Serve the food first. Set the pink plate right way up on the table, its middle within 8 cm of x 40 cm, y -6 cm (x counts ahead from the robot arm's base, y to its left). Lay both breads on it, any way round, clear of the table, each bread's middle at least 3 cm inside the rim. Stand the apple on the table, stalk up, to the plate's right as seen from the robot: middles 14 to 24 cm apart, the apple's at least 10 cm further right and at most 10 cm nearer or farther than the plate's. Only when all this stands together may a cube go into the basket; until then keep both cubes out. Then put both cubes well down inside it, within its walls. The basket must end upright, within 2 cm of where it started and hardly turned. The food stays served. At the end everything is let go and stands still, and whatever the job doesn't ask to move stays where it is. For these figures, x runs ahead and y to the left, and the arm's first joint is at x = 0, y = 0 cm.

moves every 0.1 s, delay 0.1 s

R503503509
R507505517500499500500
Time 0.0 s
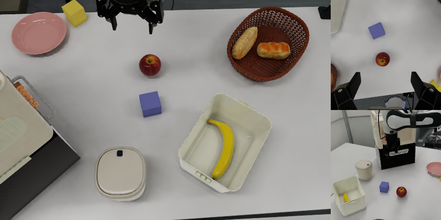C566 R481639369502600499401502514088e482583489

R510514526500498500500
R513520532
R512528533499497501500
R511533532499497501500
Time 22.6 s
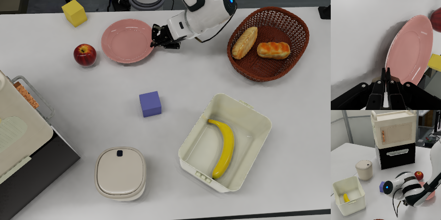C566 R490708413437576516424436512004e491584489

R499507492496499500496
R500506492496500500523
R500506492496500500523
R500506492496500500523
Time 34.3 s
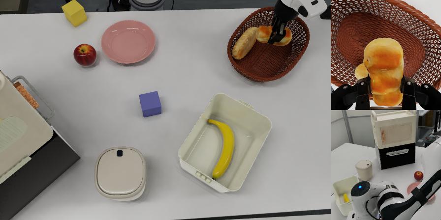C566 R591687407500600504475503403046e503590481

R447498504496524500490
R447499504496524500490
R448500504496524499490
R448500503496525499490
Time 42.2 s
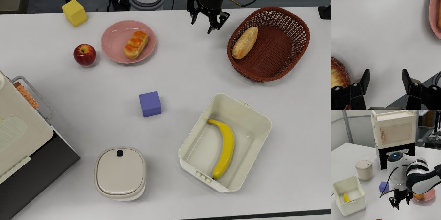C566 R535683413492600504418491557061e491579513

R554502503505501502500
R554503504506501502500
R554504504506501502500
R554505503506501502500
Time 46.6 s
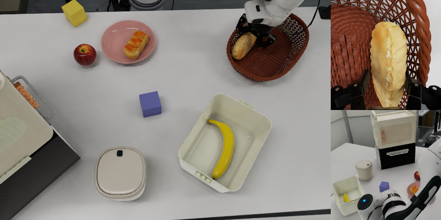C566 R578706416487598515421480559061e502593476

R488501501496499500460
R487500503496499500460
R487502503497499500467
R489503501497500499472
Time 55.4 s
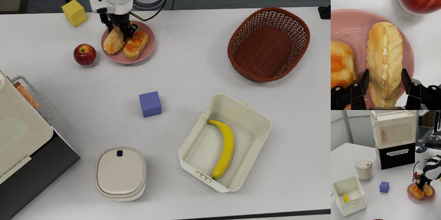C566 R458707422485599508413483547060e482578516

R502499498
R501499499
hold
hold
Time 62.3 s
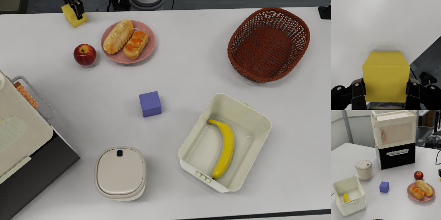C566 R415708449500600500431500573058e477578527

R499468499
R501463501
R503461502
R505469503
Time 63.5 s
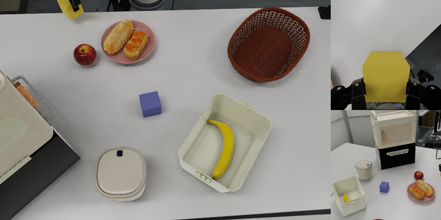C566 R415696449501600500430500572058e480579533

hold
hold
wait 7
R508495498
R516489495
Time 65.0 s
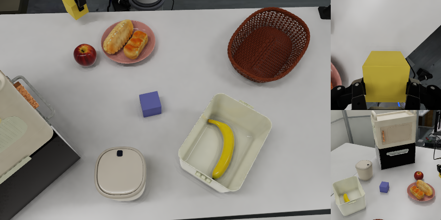C566 R421693446500600503429498571058e482580536

R549480490497498498490
R551484491497498498490
R552487491498498498490
R552489491498498498490
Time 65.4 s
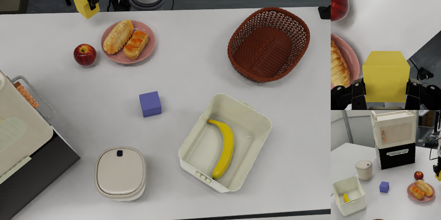C566 R434688442499600502427498568058e485581541

R552491491498498498490
R551493491498498498490
R551495491498499498490
R551496491498499498490
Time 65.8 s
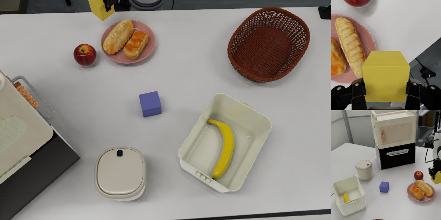C566 R448686438499600502425498566058e486582544

R551497491498498498490
R550497491498498498490
R550497491498498498490
R549498491498498498490
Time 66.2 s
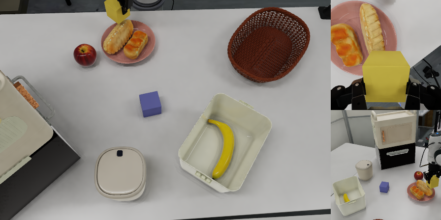C566 R463685434499600502423498564058e486582545

R549498490499499498490
R549498489499499498490
R549498487499499498490
R549497485499498497490
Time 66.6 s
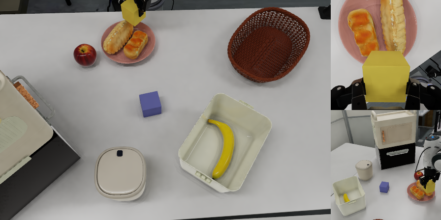C566 R477685432498600501422498562058e486582545

R548498482499498497490
R548498481499498497490
R549499479499498497490
R550500479499499497490
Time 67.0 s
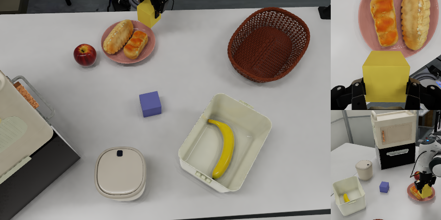C566 R491685430498600501420498560058e486582542

R550500478499499497490
R550500478499499497490
R550500477499498497490
R551500477499498497490
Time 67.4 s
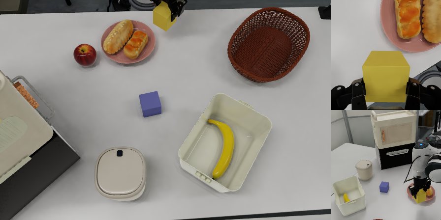C566 R504685426498600501419498558058e486580537

R551501477499498497490
R552501477500499497490
R552501477500499497490
R552500477500499497490
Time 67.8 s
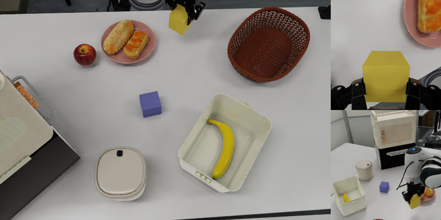C566 R518685422498600501417497556058e487579530

R552500477500498497490
R552500477499498497490
R551501476499498497490
R550501476499498498490
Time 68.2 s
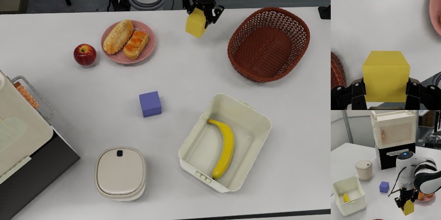C566 R533684418499600501416498554058e489578521

R549501476
R550501476500498498490
R550501476
R550501476500498498490
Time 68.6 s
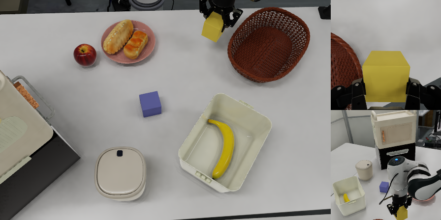C566 R546685414499600501414499552058e491579512

R550502476
R550502477500498499490
R550504478501498499490
R550506479501498499490
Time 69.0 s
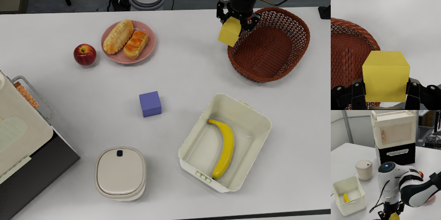C566 R560685410499600499413500550058e494581501

R548509480502498499490
R547512480502498499490
R545517481502498499490
R544522481502498499490
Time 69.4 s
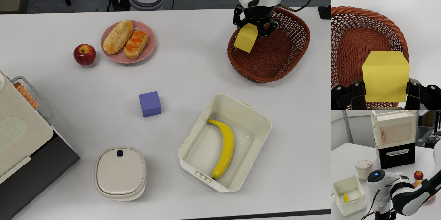C566 R574688406500600499412501547058e497585490

R537528483502498499490
R530530485
R522527487501499499490
R515524488
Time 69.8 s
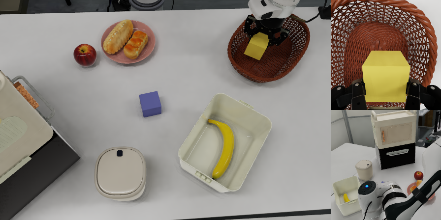C566 R584696404499600501411499545058e501590481

R511520488
R507517489499499499490
R505514490
R504512491
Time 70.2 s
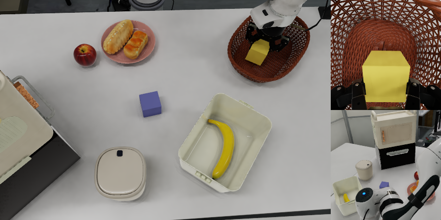C566 R586702403499600502410498544058e503593476

R504511491
R503510491
R503510491
R502508492
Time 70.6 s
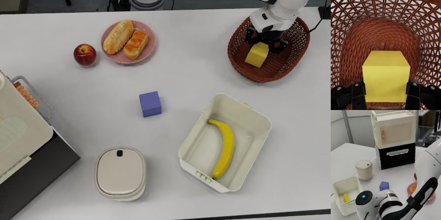C566 R587705403499600502410498544058e504595474

R502506492
R502507492
R502507492499500498519
R502507492499500498519
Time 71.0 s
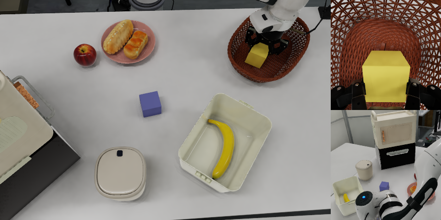C566 R587706402499600502410498544058e504595474

R502507492499500498519
R502506493499500498513
R501504493
R501502494
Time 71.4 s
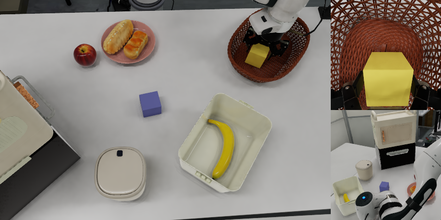C566 R587707402499600502410499544077e504595473

R500500496
R500499498
hold
hold
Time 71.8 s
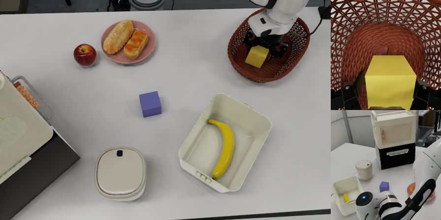C566 R587708400500600501410500545077e505596473

hold
hold
R500489500
R500479501
R495466500
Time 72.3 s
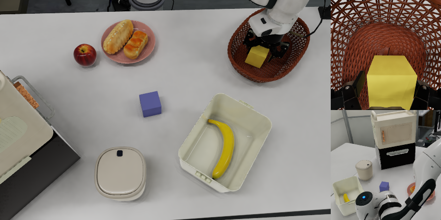C566 R588707400501600500410501544077e504595473

R489457500
R475459497502497501512
R464464493502494501512
R454475489502492501512
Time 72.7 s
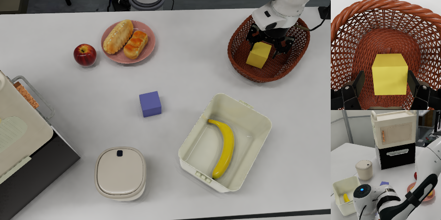C566 R586697397502600499409502542083e503593476

R449484487503492502500
R448491488503491502500
R448494490503491502500
R449496492503491501500
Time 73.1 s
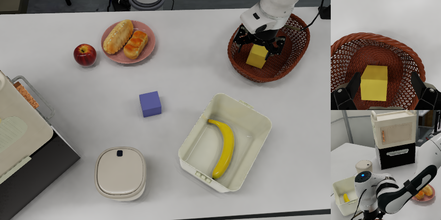C566 R574692389501600498406502533089e499591477

R449496493503491501500
R449496493502491501500
R449496493502491501500
R450497493502490501500
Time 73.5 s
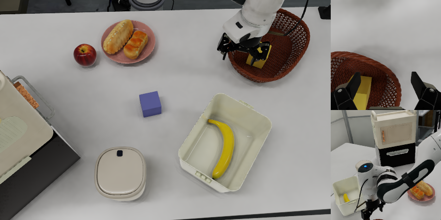C566 R560692383501600499403501524089e495590477

R451497492502490500500
R452498491502491500500
R452498491502491500500
R453498491502491500500
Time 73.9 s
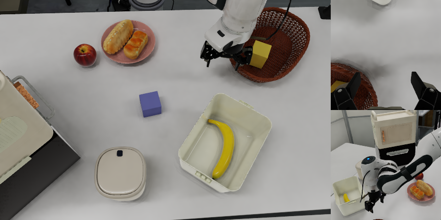C566 R547691376500600499401500514089e492590477

R454498490502490500500
R455498489502490500500
R456497488502491499500
R456497487502491499500
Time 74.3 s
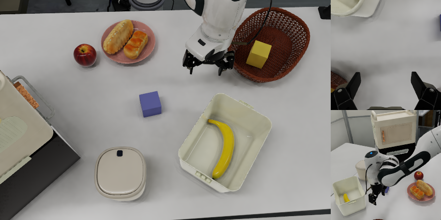C566 R533692371499600499400499504089e488590477

R457498485502491499500
R458500484502490499500
R459503483502490499500
R460506482503490499500
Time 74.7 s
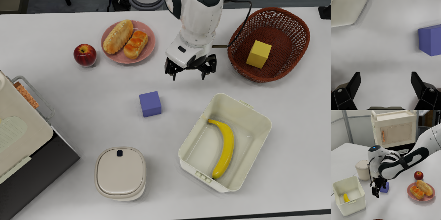C566 R519691365499600499400499494089e485590476

R459508481503491499500
R459510480503491499500
R460510480503491499500
R472508486503493499500
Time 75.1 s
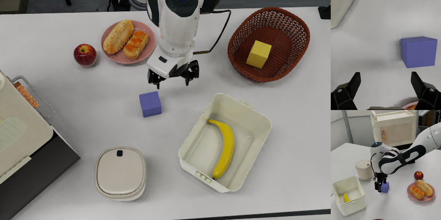C566 R506693359499600499401499484089e482592473

R475509488502494499500
R479508490502494500500
R479508491502494500500
R481507491502495500500
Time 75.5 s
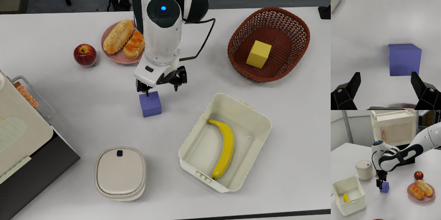C566 R498695355500600499402500478089e479594469

R483507492502497500500
R485507494
R487507495
R488506496
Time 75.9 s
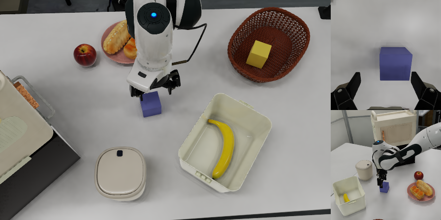C566 R494697353501600499403500475089e478596467

R489506496
R489506496
R490505497
R492504498
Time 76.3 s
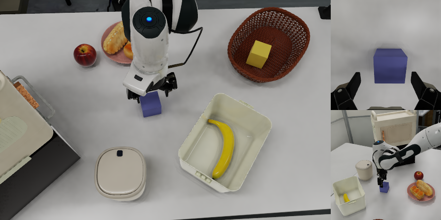C566 R492698352500600500403500475089e477597466

R494503499
R496502500
R496501500
R497501501
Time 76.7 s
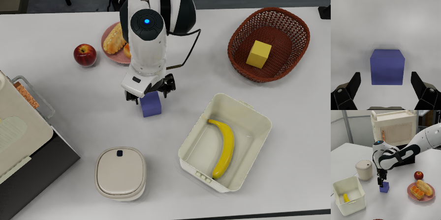C566 R491699351500600500403500475089e477598465

R498500501
hold
R502499501
R502500501
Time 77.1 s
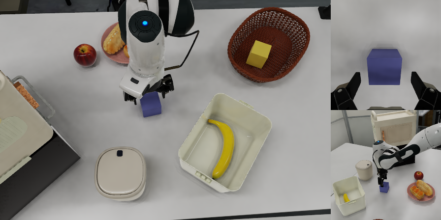C566 R490699351500600501403500475089e476598465

hold
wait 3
R500507501
R500515501
R500522501
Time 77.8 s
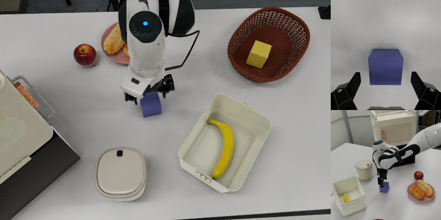C566 R490700351500600501403501474089e476599464

R500527500
R500525499
R500521498
R500514498
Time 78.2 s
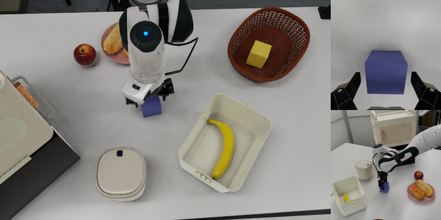C566 R490706352500600503404501474089e475601462

R500508498497501500500
R499504499497501501460
R499502499497501501460
R499502499497501501460
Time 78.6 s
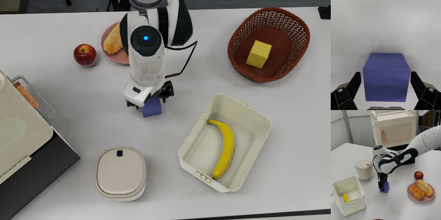C566 R490709352501600503404502473079e475602461

R500502499497501500460
R499502500498501500460
R499501502499501501460
R499496503499501501460
